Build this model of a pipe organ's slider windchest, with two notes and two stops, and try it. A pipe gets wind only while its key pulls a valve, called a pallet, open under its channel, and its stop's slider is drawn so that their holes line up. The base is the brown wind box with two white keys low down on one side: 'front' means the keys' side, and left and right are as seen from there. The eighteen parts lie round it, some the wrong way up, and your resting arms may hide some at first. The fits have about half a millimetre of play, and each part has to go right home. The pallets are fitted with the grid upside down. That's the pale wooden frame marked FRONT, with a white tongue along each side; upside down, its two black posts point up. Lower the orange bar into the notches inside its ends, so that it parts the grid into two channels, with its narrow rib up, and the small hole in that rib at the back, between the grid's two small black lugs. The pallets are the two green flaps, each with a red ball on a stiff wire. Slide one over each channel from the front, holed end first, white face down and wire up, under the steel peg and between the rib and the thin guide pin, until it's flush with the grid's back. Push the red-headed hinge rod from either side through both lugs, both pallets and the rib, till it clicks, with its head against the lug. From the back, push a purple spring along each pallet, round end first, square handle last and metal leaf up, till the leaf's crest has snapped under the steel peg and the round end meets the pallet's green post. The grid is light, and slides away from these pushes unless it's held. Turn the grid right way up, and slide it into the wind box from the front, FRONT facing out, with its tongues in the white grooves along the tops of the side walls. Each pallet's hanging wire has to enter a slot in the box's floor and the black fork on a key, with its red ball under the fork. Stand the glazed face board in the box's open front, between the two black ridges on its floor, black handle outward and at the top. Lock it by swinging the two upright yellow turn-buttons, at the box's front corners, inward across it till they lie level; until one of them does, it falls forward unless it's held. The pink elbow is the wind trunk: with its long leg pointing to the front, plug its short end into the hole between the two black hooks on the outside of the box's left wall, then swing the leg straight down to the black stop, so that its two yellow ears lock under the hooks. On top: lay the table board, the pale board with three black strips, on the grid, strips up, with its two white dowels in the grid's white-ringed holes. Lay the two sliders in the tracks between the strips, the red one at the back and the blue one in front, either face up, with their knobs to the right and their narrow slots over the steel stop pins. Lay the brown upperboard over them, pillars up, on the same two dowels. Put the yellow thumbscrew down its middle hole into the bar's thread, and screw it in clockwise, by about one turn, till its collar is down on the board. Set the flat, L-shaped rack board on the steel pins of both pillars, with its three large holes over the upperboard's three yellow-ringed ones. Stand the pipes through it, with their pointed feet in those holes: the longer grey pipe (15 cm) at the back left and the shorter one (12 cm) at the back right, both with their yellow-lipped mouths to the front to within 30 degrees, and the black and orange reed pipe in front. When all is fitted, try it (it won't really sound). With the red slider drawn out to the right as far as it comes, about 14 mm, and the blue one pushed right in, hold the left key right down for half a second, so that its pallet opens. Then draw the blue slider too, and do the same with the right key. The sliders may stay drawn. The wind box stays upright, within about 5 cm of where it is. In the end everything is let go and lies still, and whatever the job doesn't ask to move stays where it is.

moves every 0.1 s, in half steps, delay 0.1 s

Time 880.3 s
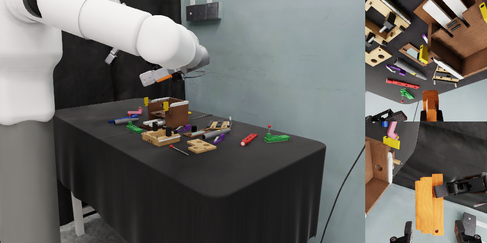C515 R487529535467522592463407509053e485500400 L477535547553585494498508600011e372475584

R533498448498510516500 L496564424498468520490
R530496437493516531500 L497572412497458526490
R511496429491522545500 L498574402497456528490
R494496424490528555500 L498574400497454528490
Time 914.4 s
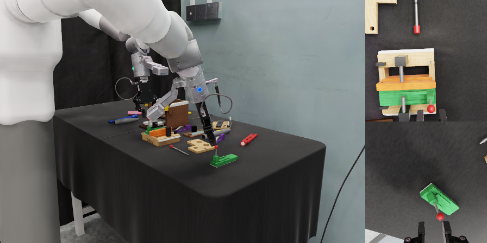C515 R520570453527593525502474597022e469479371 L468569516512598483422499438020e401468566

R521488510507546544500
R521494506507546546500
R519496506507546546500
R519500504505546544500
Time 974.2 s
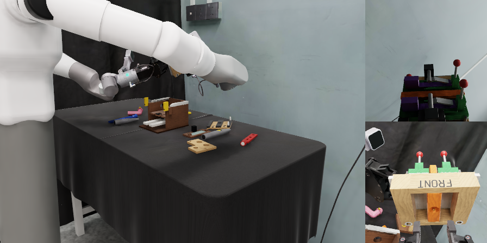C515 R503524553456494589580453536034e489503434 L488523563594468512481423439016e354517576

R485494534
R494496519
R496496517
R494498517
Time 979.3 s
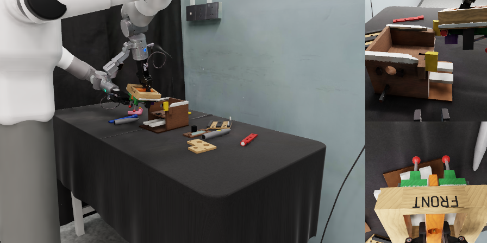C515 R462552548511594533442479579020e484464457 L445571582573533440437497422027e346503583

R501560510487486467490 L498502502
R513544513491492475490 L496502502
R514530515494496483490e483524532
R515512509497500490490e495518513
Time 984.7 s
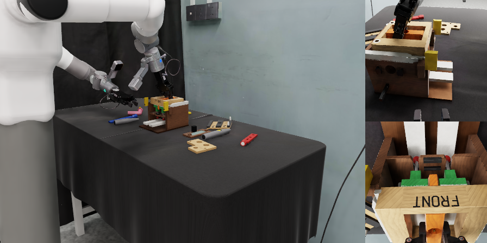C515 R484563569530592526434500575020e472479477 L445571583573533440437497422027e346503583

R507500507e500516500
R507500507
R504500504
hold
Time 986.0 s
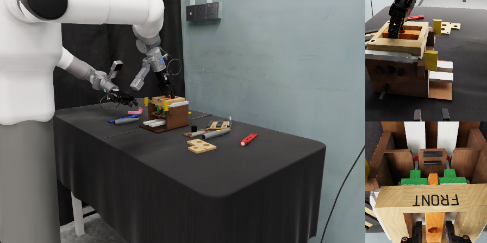C515 R486563570530592526434501575029e472480477 L445571583573533440437497422027e346503583

hold
R496484496
R491466493
R487442489500500504535
R482430486503500508535
R486438485513500531524
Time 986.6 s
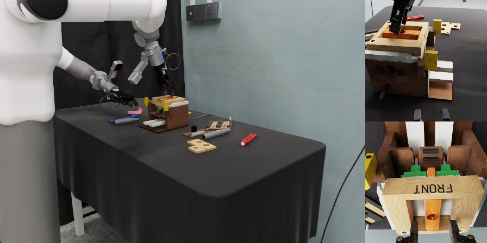C515 R483553568527592527434498575058e476477472 L445571583573533440437497422027e346503583

R490452483519502552507
R508466477522508560500
R504478479522508562500
R507490475522512562500
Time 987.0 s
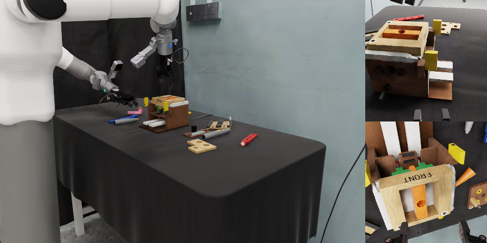C515 R481545566494592539441465573064e484477461 L445571583573533440437497422027e346503583

R511494475522516562500
R513500472520518562500
R513504474520522560500
R513506472520526560500
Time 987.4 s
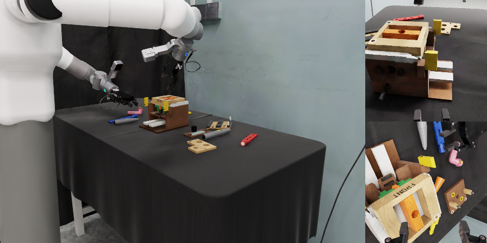C515 R482543561461573556473433569064e489486448 L445571583573533440437497422027e346503583

R511508471518526560500
R511512469518528556500
R513512471516532557500
R511514467514534555500
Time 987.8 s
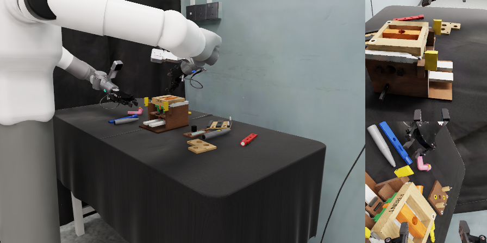C515 R485543556449540577524421557064e490498434 L445571583573533440437497422027e346503583

R509516469511534551500
R507518467509534549500
R507518467509536549500e479546432
R506520465507538548500e477540430
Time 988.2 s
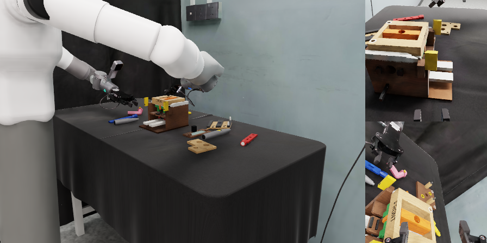C515 R488544550462516591564433538064e488506421 L445571583573533440437497422027e346503583

R504520465505540546500
R502520466501540544500
R502520466498540542500
R502522466496542541500
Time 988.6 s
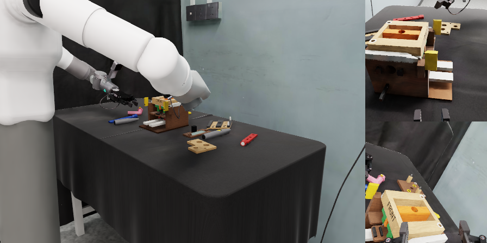C515 R491547545486506599587454516064e484511410 L445571583573533440437497422027e346503583

R500522466494542541500
R500526464492542539500
R502528462488544537500
R500532462484546538500
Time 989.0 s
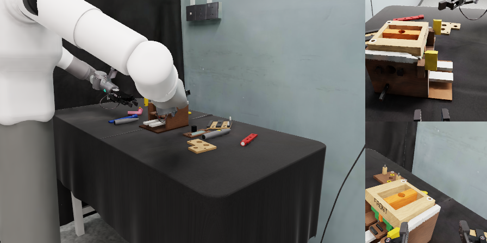C515 R494552538517511598597481485064e480513401 L445571583573533440437497422027e346503583

R500532462482548538500
R500538462478548536500
R498542464473546535500e485534512
R499546472471542531500e485542530
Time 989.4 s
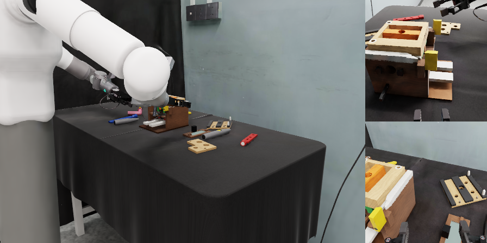C515 R497562527548539579585501448064e478516401 L445571583573533440437497422027e346503583

R504552476469540531500
R507550489472532525500
R510546501476524517500
R511534507483516510500
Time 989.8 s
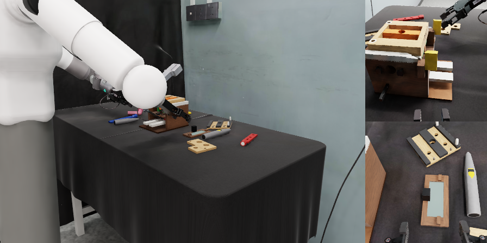C515 R499574523556563554569500428064e476523408 L445571583573533440437497422027e346503583

R509524511491510507500
R505512510496504504500
R501504506
hold
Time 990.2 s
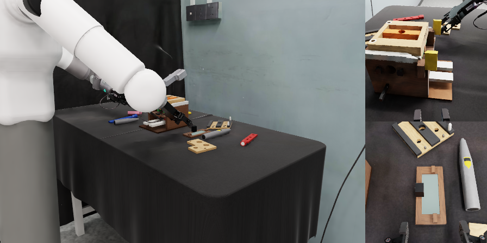C515 R500577524556567548566499425064e476526414 L445571583573533440437497422027e346503583

R496500502
R496498502
R496500502
R498500502
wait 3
R505512508
R509526511500502500500
R513534513
R511532511
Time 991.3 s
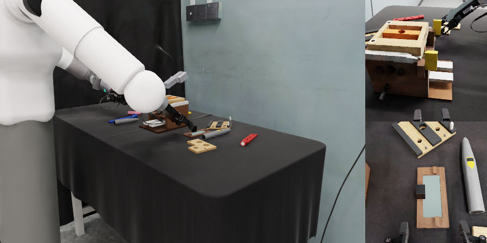C515 R502580526556567549565500424064e475526415 L445571583573533440437497422027e346503583

R511528509
R511522507
R509516505
R507512505
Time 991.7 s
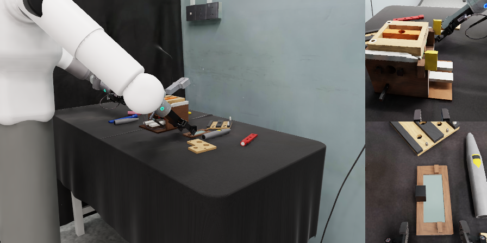C515 R503585527556567548565500424064e474528418 L445571583573533440437497422027e346503583

R504508504
R504508504
R506510503
R504510504
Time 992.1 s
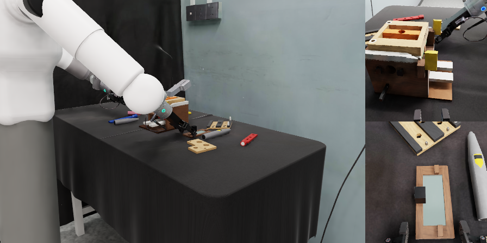C515 R505588528556567548565500424064e474528419 L445571583573533440437497422027e346503583

R504506502
R504506502
R502504502500502500460
R500502500500502500460
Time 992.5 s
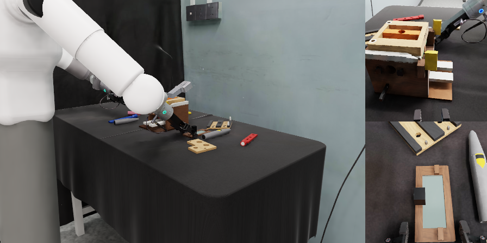C515 R505589529556567548565500424053e474528419 L445571583573533440437497422027e346503583

R500500500500500500460
R502500498500500498460
R502500498500500498460
R502500498498500500460
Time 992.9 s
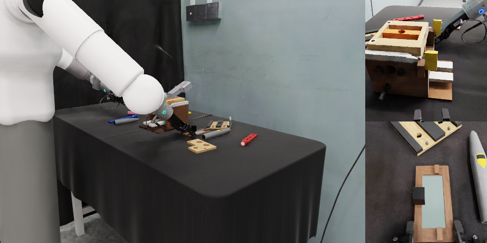C515 R505589529557567548565500424050e474529420 L445571583573533440437497422027e346503583

hold
hold
hold
hold
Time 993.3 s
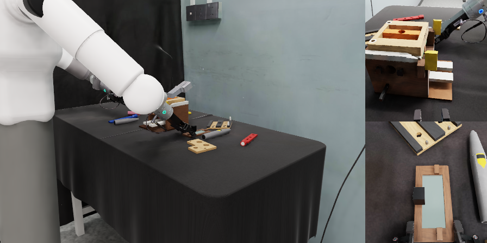C515 R505589529556567548565500424050e474528420 L445571583573533440437497422027e345502584

R500478500 L510488497502502502500
R498456502 L517478494506502501500
R494420519514500501490 L533454489514504503500
R487398531526502501490 L541442484521506506500
R479390548534502502490 L556414480527508505500
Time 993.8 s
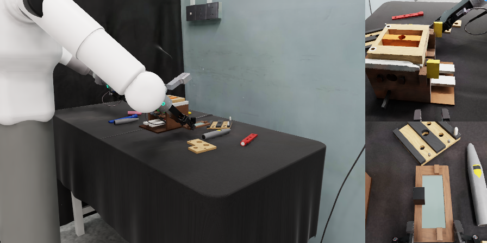C515 R504575531557564552564506423050e475527419 L450565581570541442435502424027e345496585

R468392564541502504490 L564402477533508507500
R461390572545502505490 L570386475537510506500
R458390577545500505490 L570382473537512506500
R459390575545500503490e474530539 L570380473535512504500
